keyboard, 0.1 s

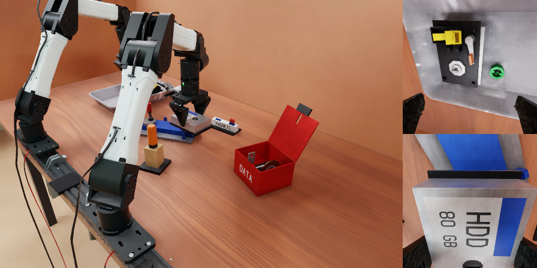R -34 435 862, 0 100 -1, 68 1 73, 74. L -278 392 1228, 12 97 23, -70 25 -67, 90. Camera 521, 0 50 87, 100 0 0

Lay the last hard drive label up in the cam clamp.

R> a8 w6 q3 x42
